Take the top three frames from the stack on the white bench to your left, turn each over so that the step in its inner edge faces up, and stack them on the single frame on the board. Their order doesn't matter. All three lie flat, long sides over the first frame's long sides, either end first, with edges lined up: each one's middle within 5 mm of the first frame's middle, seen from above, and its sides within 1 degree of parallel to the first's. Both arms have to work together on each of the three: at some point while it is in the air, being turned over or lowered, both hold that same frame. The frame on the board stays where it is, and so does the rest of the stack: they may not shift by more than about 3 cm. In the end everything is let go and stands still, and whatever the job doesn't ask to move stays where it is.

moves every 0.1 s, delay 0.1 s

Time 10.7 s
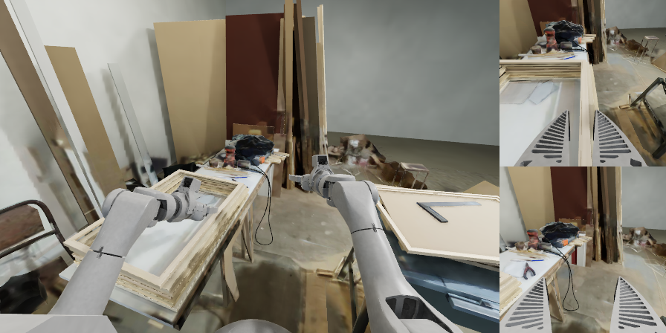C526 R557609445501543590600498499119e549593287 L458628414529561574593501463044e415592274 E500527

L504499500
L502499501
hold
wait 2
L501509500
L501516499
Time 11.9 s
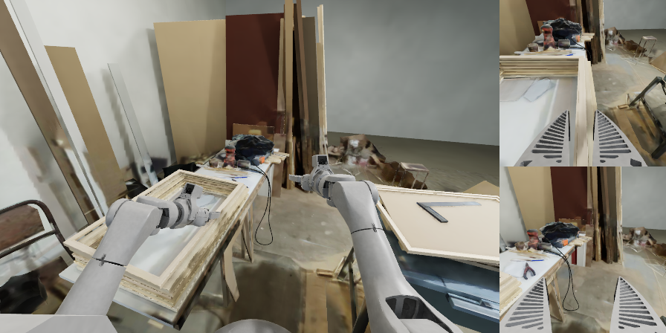C526 R557609445501543590600498499119e549593287 L460635414530561574593500462044e416593272 E500527

L497510499
L497509499
L497509499
L497509500
L496506500500499501460
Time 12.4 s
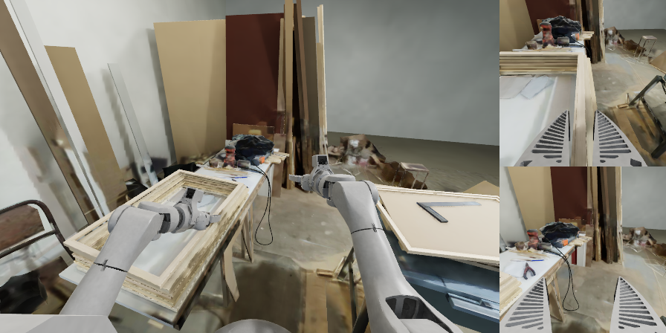C526 R557609445501543590600498499119e549593287 L461638414531561573592500462044e416594271 E500527

L496504500500499502460
L496503500500499502475
L495502500500499501480
L495502500500499501480
L495502500500499501480
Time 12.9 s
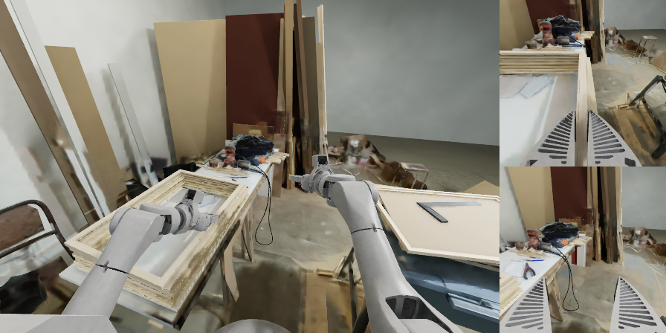C526 R557609445501543590600498499119e549593287 L461639414530561574593500462021e416594271 E500527

L495501500
L496499500
L496499500
hold
hold
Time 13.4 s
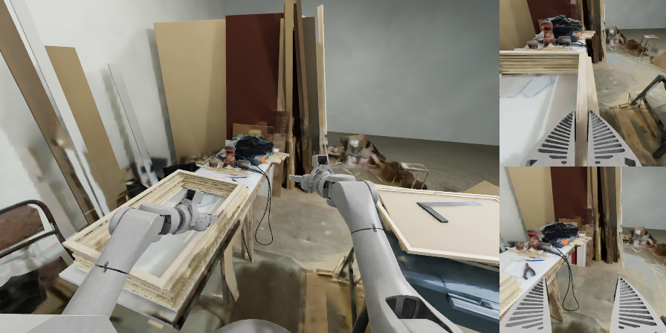C526 R557609445501543590600498499119e549593287 L460639413529561574593500463021e416594270 E500527

hold
L499493500
L499486500
R500501500500500500494 L502473501501501500490
R500501500500500500494 L505463502501502500490
R500501500500500500493 L514461499503506498490
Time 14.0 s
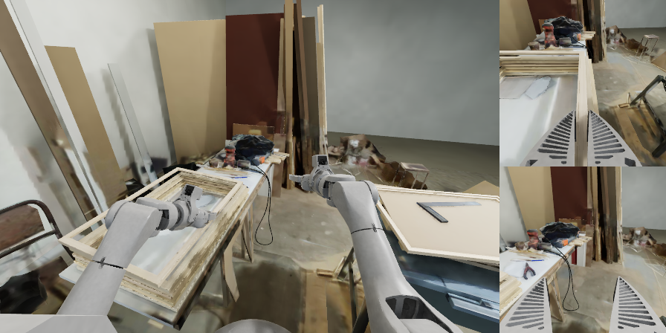C526 R557609445501543590600498499114e549593287 L459633413529562573593501463021e415593271 E500527

L523463496505510496490
L528468493505511495490
L529469491505511495490
L530470490505512495490
L530471489504513495490
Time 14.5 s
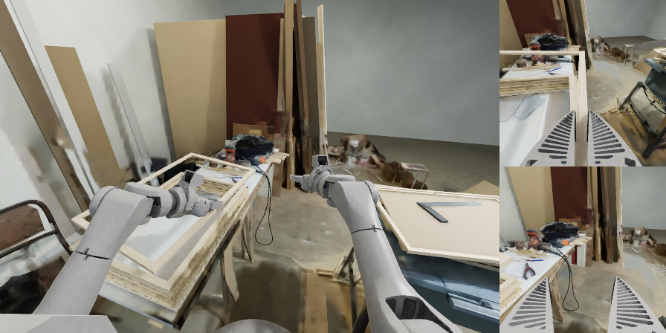C526 R557609445501543590600498499110e549593287 L468617410542555572586500450021e411590273 E500527

R500500501500500500492 L528470489503513494490
R500500501500500500492 L528466490503513494490
L528464490503513494490
L519476494502508495490
L517475494501508495490
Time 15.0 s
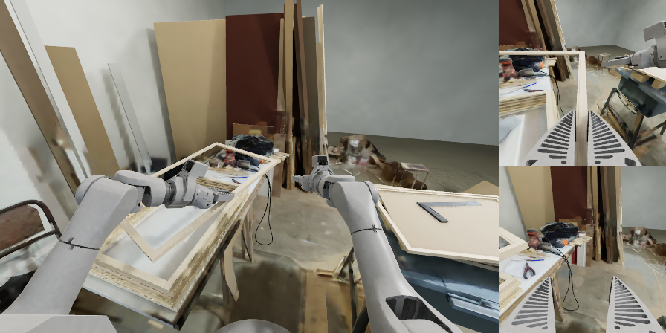C526 R557610445501543590600498499101e549593287 L480605405560548564575496434021e405586275 E500527

L522470490500510494490e489486513
L524463490500512493490e488483516
L514476495500507496490
R501498500500500501493 L516475494500507496490
R502496499501499501493 L521469489499510494490
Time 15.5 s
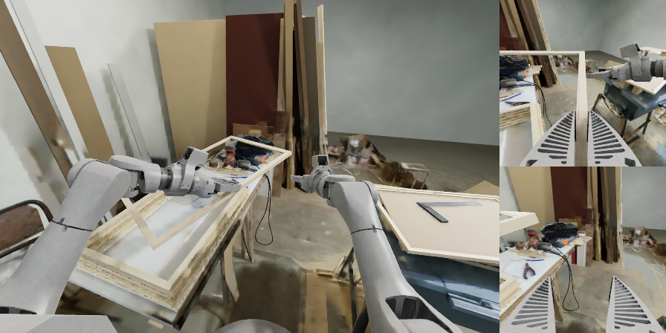C526 R557610445501543590600498499100e549593287 L487594402570544556565491425021e402581280 E500527

R503495498501499502500 L523462489499512492490
R504498498 L515475494499507495490
R511487494504498505500 L518467492498509494490
R519475490508496509500 L526454486496513491490e495477525
R527467486511495512493 L527441487496514488490
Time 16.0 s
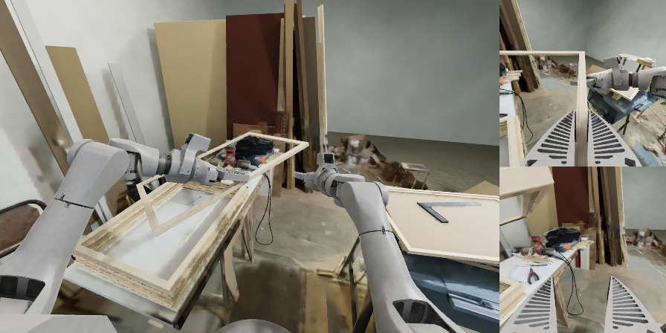C526 R560604444496538592600504502094e552594286 L495581398582539542551482416021e401575288 E500527

R527466484511495513493 L524440489496513488490
R528465484511495513493 L524439489495513488490
R527464485512494513500 L525437488494514487490e503468532
R528463485512494513494 L524436489493513486490e503466530
R528465485511494513500 L520436492493512486490
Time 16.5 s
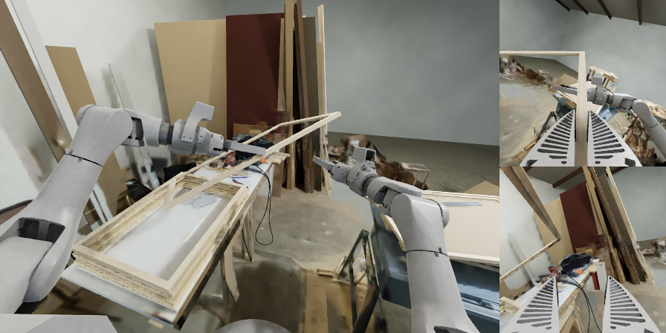C526 R574584437480515597595526515084e560597281 L507555392595524519527465410021e402562302 E500527

R527465485511494513494 L519436492493511486490
R527465486511495512500 L521436490492511484490
R527464487511495512494 L520439489492511483490e511474521
R526463488511495512500 L520442490491511483490e510474519
R525465489511495512495 L513444497492508484490
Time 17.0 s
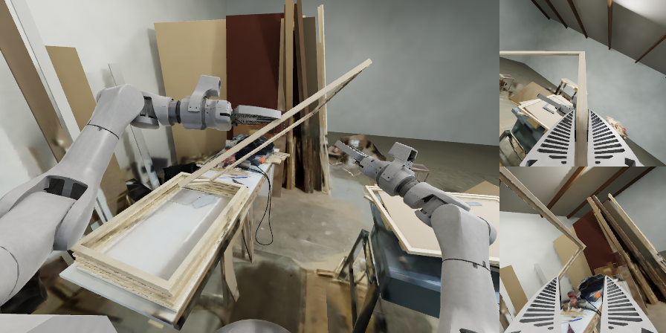C526 R588566429470490595585542531075e567596282 L517530389600502499501448415021e407551314 E500527

R523466489510495511500 L514445495492509483490
R522468490509496510494 L515448491491509482490
R521469491509496510495 L515451491491509482490
R520472491509496509494 L514456491491508482490e515497509
R520473492508496509500 L512457491491508482490e514500507
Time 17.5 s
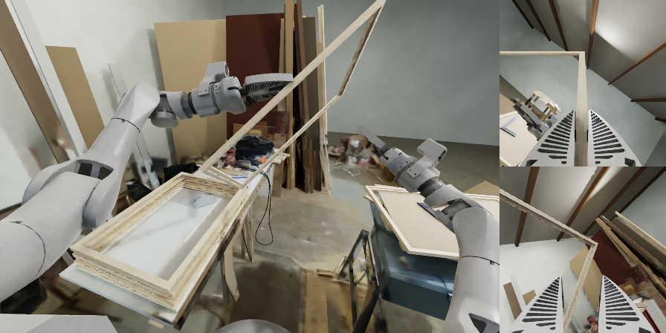C526 R599550424467468589573551546066e571592288 L524508387596475489475439425021e416547320 E500527

R518475492507497508494 L509462496492505482490
R516476493506497507500 L510462493492505481490
R514479493506497507494 L511469491491506481490
R513481494506497506500 L511472492491506481490e522522498
R511484495504498505495 L509476492491505481490e521523496
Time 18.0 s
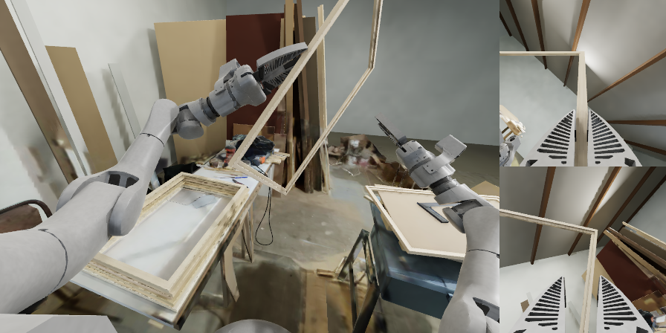C526 R607540420467454582563554556057e575589293 L530493385584447487452439437021e425553322 E500527

R511485495504499504500 L507480494492503483490
R507489496503499503494 L505484493494503486490
R506492497503499503500 L503484493495502487490
R505493497502499502494 L501486495496502489490
R505494498 L500489496496502490490
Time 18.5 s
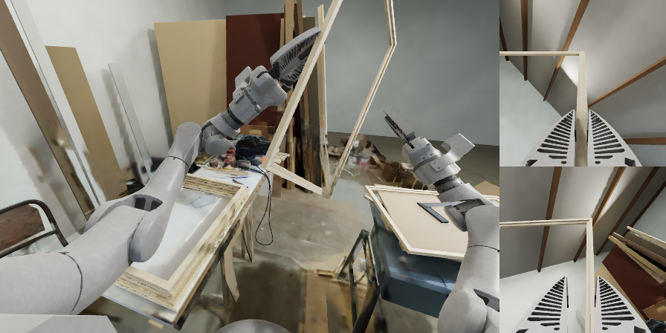C526 R610535418468448579559554560048e576587296 L535487382570429490437445445021e435563319 E500527

R503496498 L497490498498501493490
R501498499 L495492499499501496490
L494493499
L494493499
L494493499
L494493499
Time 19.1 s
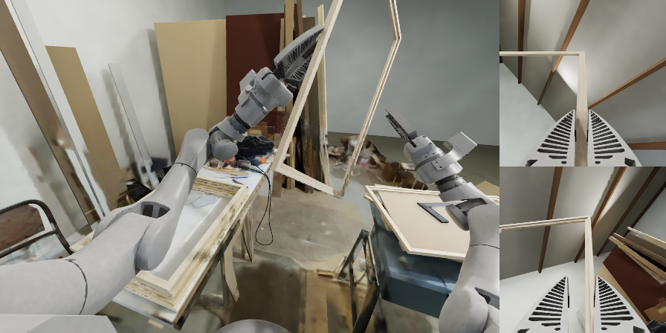C526 R611534418468447579558554560046e577586296 L536486381566425491434447447021e438566318 E500527

L496495499
L498497500
L499498500
hold
hold
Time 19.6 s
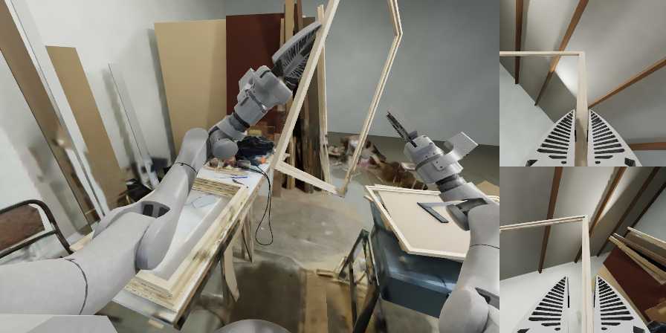C526 R611533418468447579558554560046e577586296 L535484381565424491432448448021e438566318 E500527

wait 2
R497502504500500501500
R493504508
R489506513
R485508516
R486507515499499500500
R489506513
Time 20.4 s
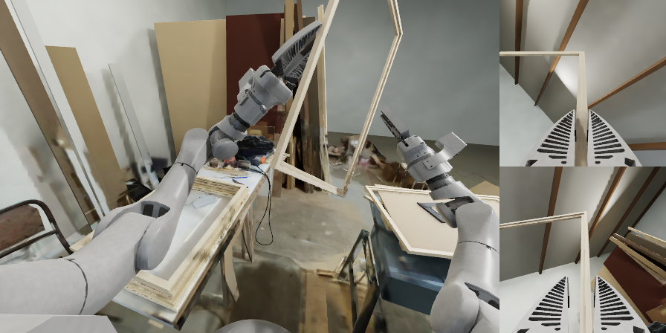C526 R608534422468446578558555561046e575585298 L535484381565424491432448448021e438566318 E500527

R492505509
R492504507
R492504507
R492504508
R492505508
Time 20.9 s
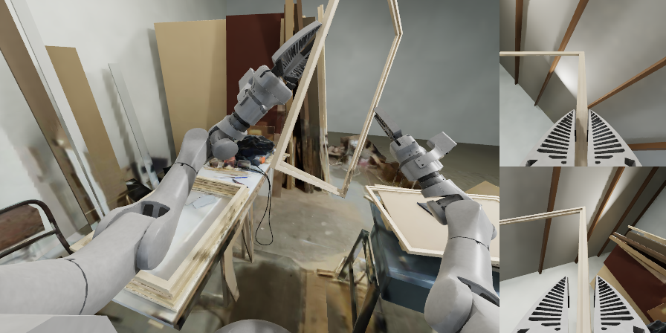C526 R605535425468446578557555561046e573584299 L535484381565424491432448448021e438566318 E500527

R493504506
R493504505
R493504506
R494504505500500500460
R495503503500500500460
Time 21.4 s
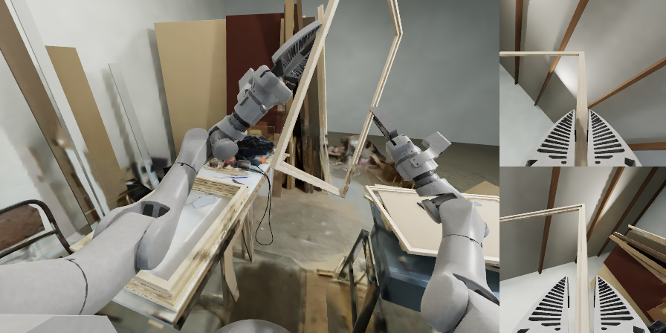C526 R603535427469446578557555561036e572584300 L535484381565424491432448448021e438566318 E500527

R496504502499500500473
R496503502499499500480
R496504502499499499480
R497504502499499499480
R497503502
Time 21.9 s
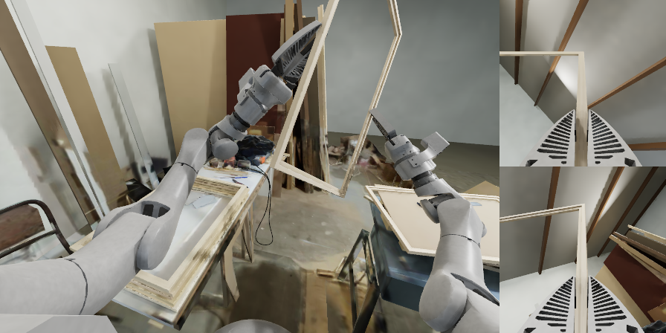C526 R603536427469446578557555561020e572584301 L535484381564424491432448448021e438566318 E500527

R498502501
R498502501
R499501501
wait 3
L500501500500500500526
L500501500500500500526
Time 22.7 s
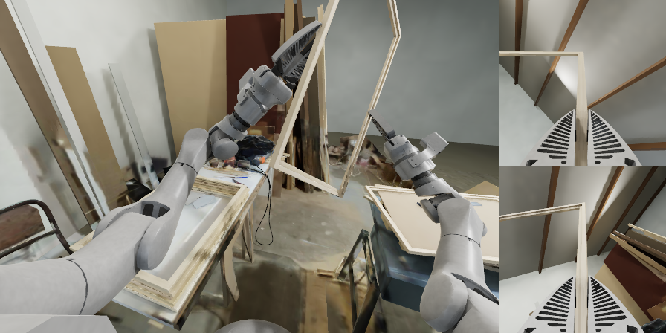C526 R602536427468447578557555561020e572584301 L535484381564424491432448448022e438566318 E500527

L500501500500500500523
hold
hold
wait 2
L496502506
L491502511
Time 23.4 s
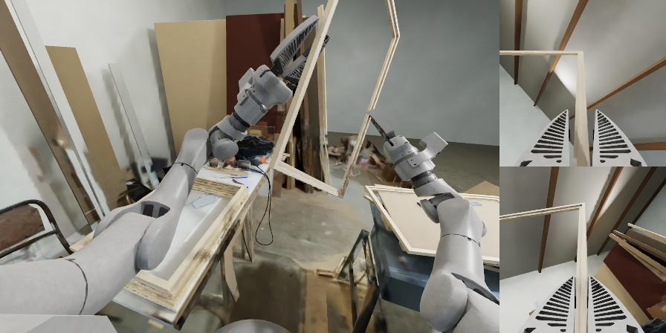C526 R602537428468447579557555561020e572584301 L534484381564424491432449448044e438565318 E500527

L485506520500499502500
L481510525500499503500
L487507518500499503500
R506505500499502501490 L490516510501496505500
R512510500497504501490 L488528506501495508500
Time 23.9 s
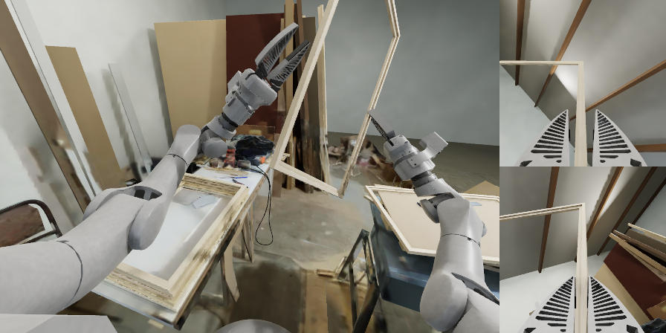C526 R602536428468447579557556561020e572584300 L526486389565424492433448447044e433558321 E500527

R516514500496504501490 L484537509500494510500
R510511499497502501490 L490526507500496507500
R516516499495504501490 L493527504500495507500
R525523498492507501490 L492532502500494509500
R529529497490508502490 L490539503499493511500
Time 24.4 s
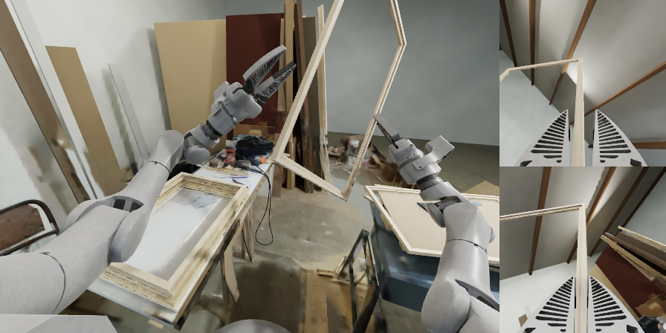C526 R610541428474452584560560553020e572586298 L520498391574432497444441442044e425562317 E500527

R519521497493505502490 L494529502499495508500
R519520496494505501490 L493528502500496507500
R525523495492507501490 L491532502500495509500
R529528494490508502490 L488538503500493511500
R518520495493505502490 L493529503499495508500
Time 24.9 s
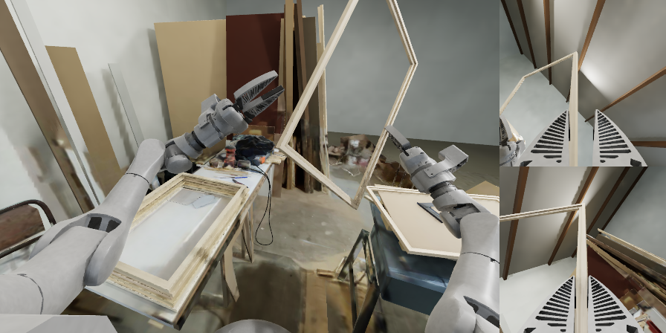C526 R623551427486464592564568536020e572589294 L515512391582443504457435437044e417567310 E500527

R518520494494505501490 L493530503499495508500
R524523493492507501490 L491534503500494510500e480501486
R529528492490509502490 L488540504500494512500e478500484
R518519494493506501490 L489524504500496507500
R518519492493506501490 L491525504500495507500
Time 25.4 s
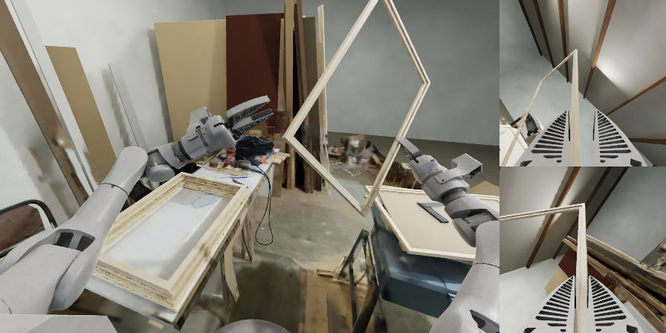C526 R634561424498476597565573520020e570591291 L510526392589455511473430434044e409569303 E500527

R524524490491508502490 L490534504500494510500
R528527488489509502490 L487541505500493513500
R527526487489509502490 L486541506500492513500
R528526486489509501490 L485541506500492513500
R525525487490509501490 L486540506500493512500
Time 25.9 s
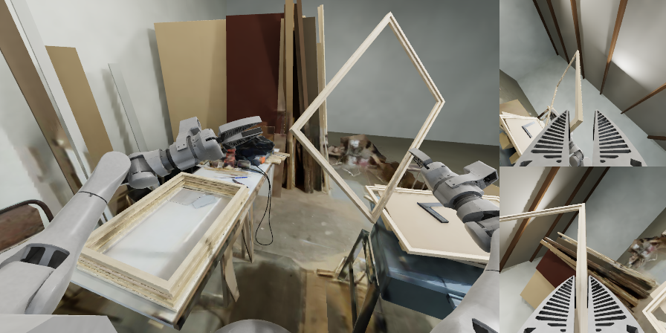C526 R646571419512492599564577498020e568592290 L503541393593470520491427432044e402571295 E500527

R525525486490509501490 L486539506500493513500
R526524484489510502490 L485540507500492513500
R525521485490509502490 L486537506500493512500
R523518486491509501490 L486538506500493512500
R525520484490510501490 L485538507500493513500
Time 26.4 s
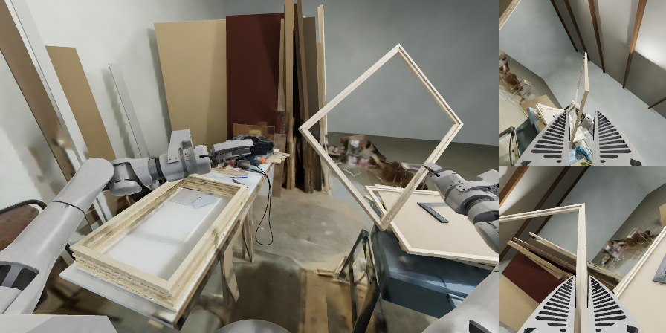C526 R659582412528510596560576475020e566592290 L497558395595489530513427433044e396571287 E500527

R522518485491509502490 L486536507500494512500
R522517484490510502490 L485535507501493513500
R524518483489511502490 L483537508501492514500
R521514485491509501490 L486534506500494512500
R520514484491509501490 L485534507500494512500
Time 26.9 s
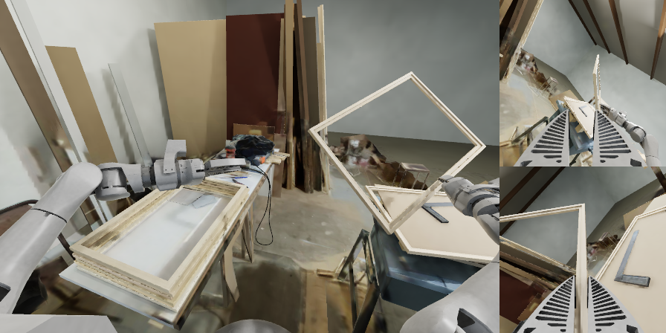C526 R670592405543527586551571452020e563590294 L490574397591508541535433435044e392570281 E500527

R523517481490511502490 L483535509501493514500
R519514484492509502490 L485531507501494512500
R518513485491509501490 L485531507501494512500
R522517481489511501490 L483534509501493514500
R516513486491509502490 L485528508501494512500
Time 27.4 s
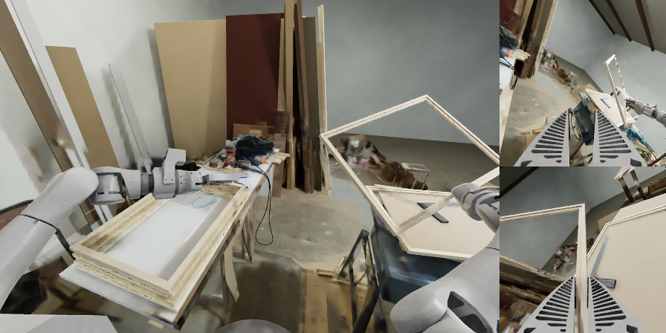C526 R681600396556542571540562432020e562586299 L483589400583525549554442439044e390570277 E500527

R515513488492509502490 L485528508502494512500
R519516484490510502490e502491510 L483533510502493514500
R515513487492509501490e503493508 L486528507501494511500
R517511486491509501490 L486527507501494511500
R520515483489511502490 L483532510502493514500
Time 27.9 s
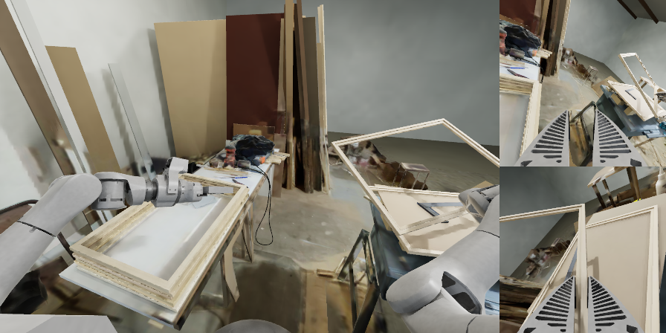C526 R689608388565554554525551418020e563582305 L476602404571540558570456444044e390571274 E500527

R517510487492509501490 L487525508501495511500
R517510488492509501490 L486524508501495511500
R520515483489512501490 L482530511502493514500
R516510487492509501490 L487524508502494511500e507509500
R516509490493509501490 L488522508502495511500e508510501
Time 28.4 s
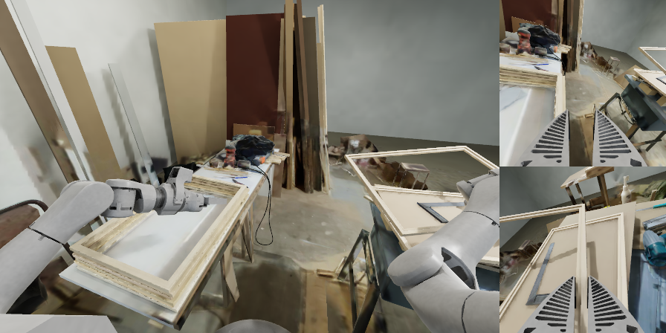C526 R698616380570564531508536407020e566575311 L469615408555552565583473451044e391572274 E500527

R519513485491510501490 L486525508501494512500
R517512486491509502490 L488522507501495511500
R515509489493508501490e511475516 L489517508502496509500
R514508490495507501490e509475515 L490513508502496508500
R508505497497505501490 L491509508502496507500
